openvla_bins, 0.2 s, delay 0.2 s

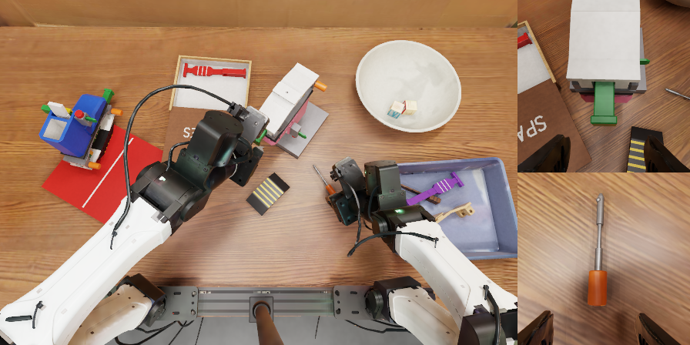R 194 54 798, -27 -13 95, 86 -47 18, 52. L -18 -55 646, 40 -35 85, 82 55 -16, 43. Camera 816, 1 -30 -95

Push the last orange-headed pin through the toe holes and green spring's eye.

128 127 132 128 128 128 136 128 128 128 128 128 128 110
